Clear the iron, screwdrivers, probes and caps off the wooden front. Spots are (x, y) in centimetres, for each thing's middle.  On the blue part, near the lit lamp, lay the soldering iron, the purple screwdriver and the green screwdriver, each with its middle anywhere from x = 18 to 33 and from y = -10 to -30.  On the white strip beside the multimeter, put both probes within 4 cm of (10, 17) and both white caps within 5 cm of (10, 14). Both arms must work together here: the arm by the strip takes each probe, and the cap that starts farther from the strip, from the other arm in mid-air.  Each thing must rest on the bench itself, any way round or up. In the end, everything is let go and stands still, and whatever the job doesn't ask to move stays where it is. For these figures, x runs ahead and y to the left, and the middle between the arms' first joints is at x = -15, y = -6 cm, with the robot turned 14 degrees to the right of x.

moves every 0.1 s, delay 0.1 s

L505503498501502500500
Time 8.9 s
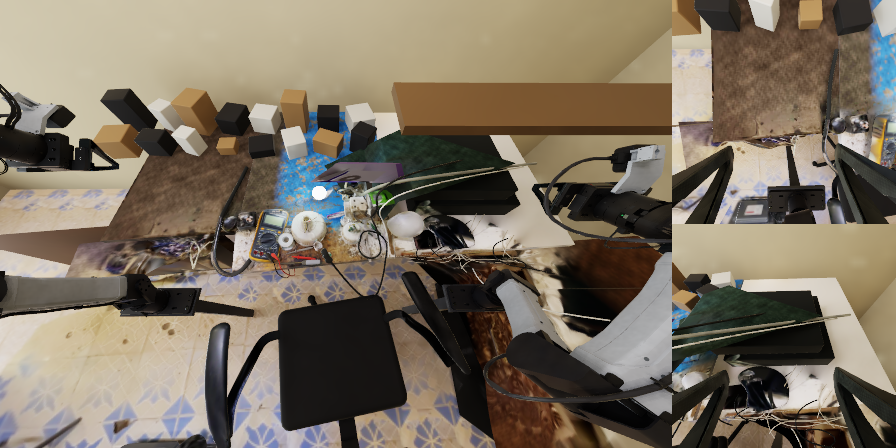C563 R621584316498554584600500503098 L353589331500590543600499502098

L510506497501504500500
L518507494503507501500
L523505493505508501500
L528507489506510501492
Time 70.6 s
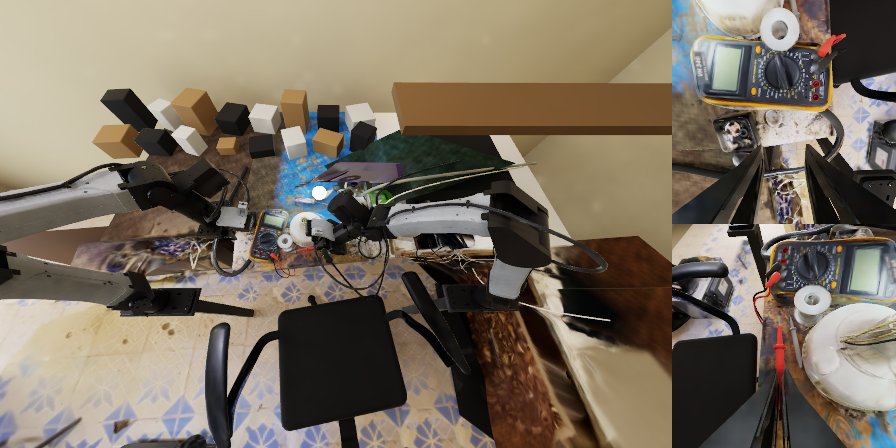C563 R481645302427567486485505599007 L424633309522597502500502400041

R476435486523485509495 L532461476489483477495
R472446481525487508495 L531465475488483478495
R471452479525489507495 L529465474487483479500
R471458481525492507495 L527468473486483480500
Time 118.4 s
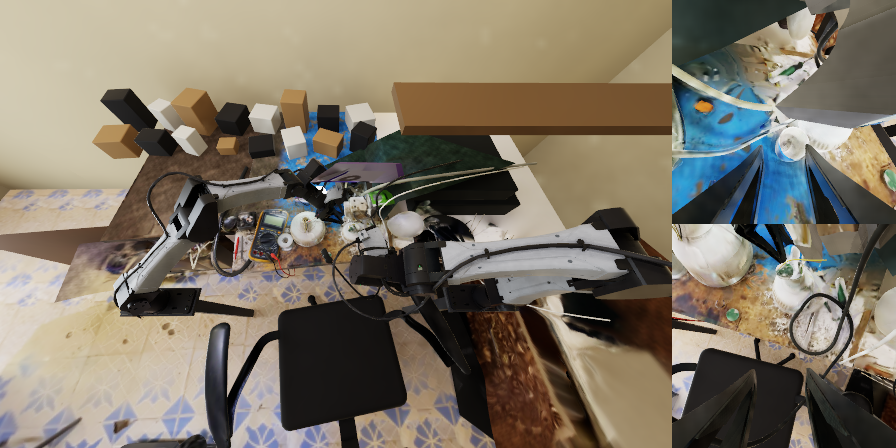C563 R521639290478587545590500543047 L505657335574561472486473405040

L505495495
L504495495
L503495496
L503496497
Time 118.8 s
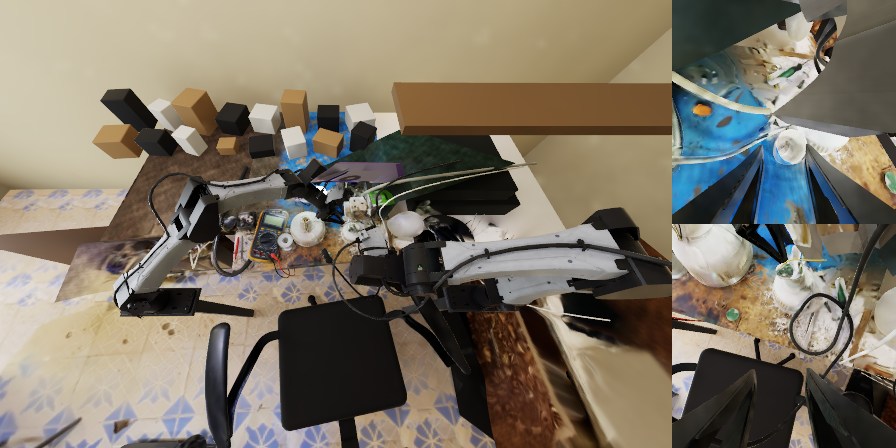C563 R521639290478587545590500543047 L506657334574560472485474405040

L503496497
L503496497
L503496497
L502497496
L502497496
L502497496
L502497496
L502497496
L502497496
L503496492497502499500
L504496490496502499500
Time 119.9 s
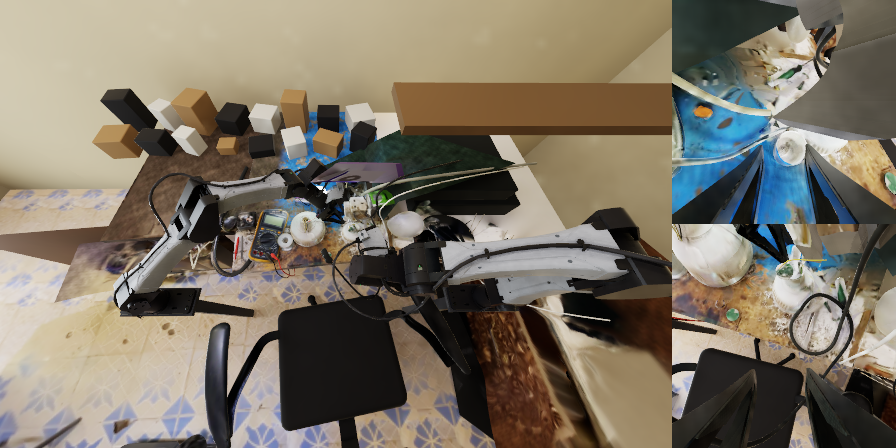C563 R521639290478587545590500543047 L506657334575560471485474405040

L505496489496502499500
L504497492497502499500
L502498496
L501499501499500500500
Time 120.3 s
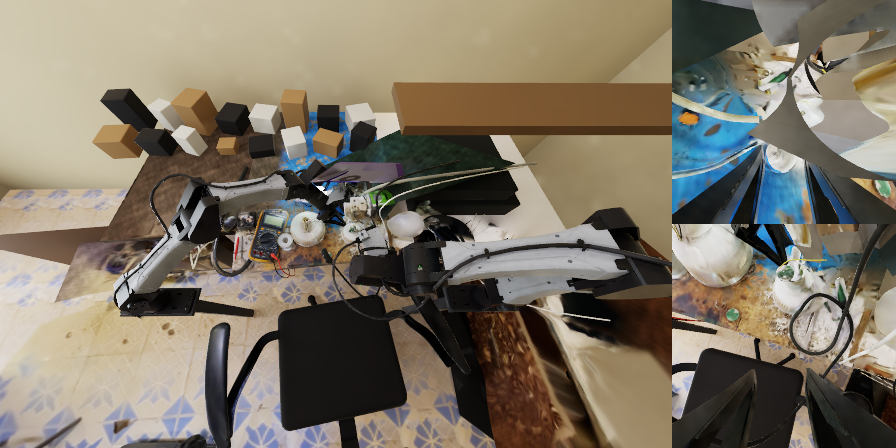C563 R521639290478587545590500543047 L507656332574559468483472406041

L500501505501499500500
L499501507502498500500
L499501507502498500500
L499501507502498500500
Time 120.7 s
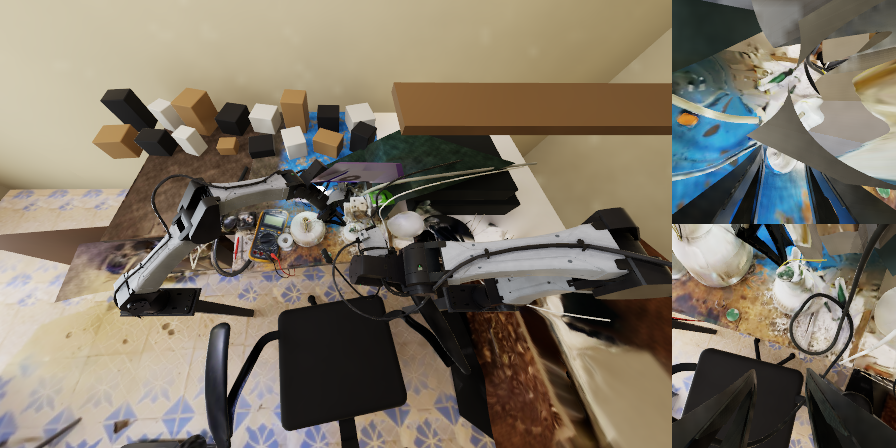C563 R521639290478587545590500543047 L507656332574559468483471406041

L499501507
L499501506
L499501506
L499501506
L499501506
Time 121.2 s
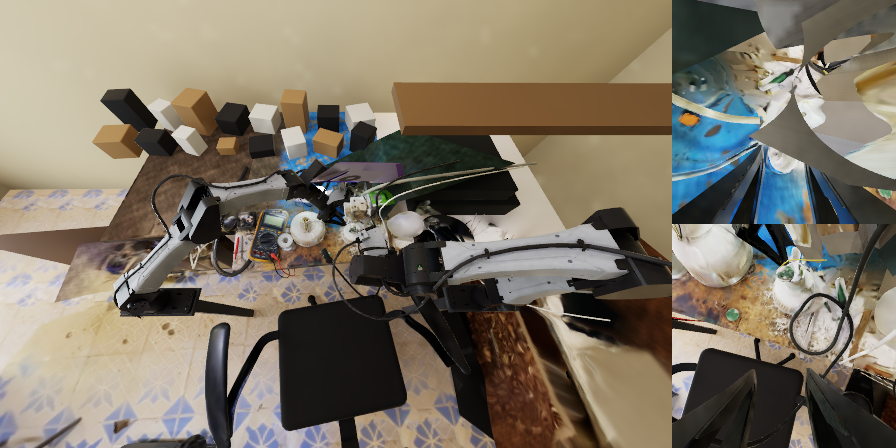C563 R521639290478587545590500543047 L508656332574559469483472406041

L499501506
L499501506
L499501506
L499501506
L499501505
L498501504
L498502502
L498502501
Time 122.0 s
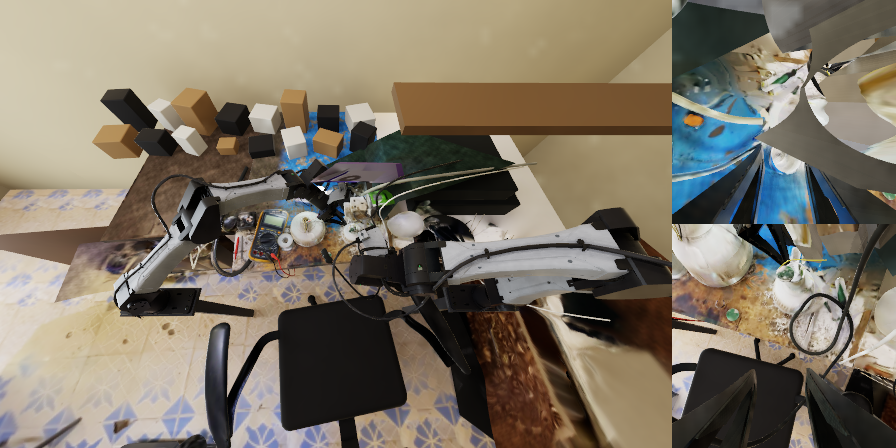C563 R521639290478587545590500543047 L508656333575559470483473405041

L498502501
L498502500
L498502500
L498502500
L498502500
L498502500
L498502501
L498502501
L498502501500499501460
L498502500500499501460
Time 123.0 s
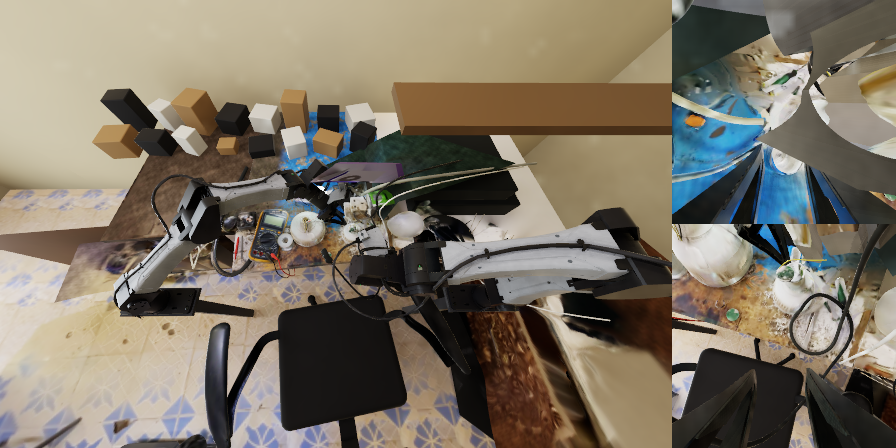C563 R521639290479587545590500543047 L508656333575559470483473405035

L498502500499499501473
L497502500499500501473
L497502500499500501473
L492493503
L486484506500499501490
L482478508
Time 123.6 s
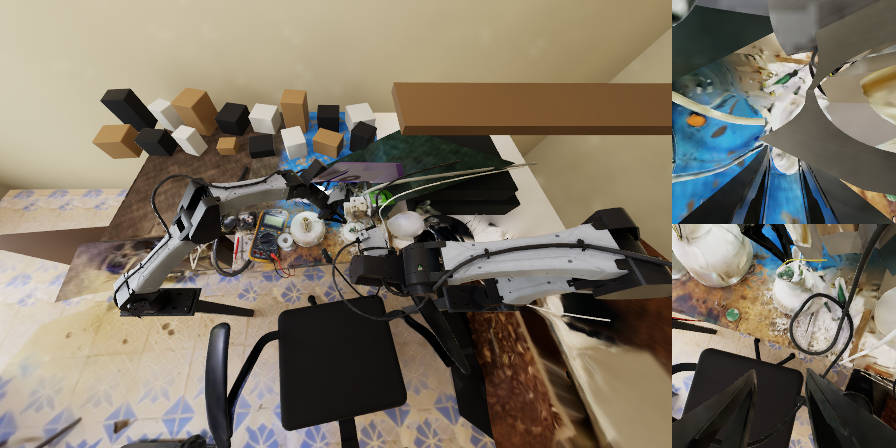C563 R521639290479587545590500543047 L508656333575559471484474405029

L478471511500498500490
L474465518500498497490
L473459522499498495490
L470454522497496491490
